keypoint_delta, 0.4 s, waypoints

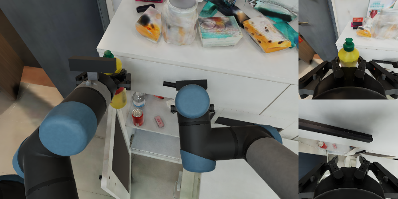R 157 608 350, 21 88 42, 98 -19 -9, 74. L -108 416 365, 6 50 86, 100 1 -8, 58. Camera 1044, 0 84 55, 100 0 0

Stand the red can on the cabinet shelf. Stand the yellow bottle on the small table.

R597364482471500487483518489 L500500500460500503539500497
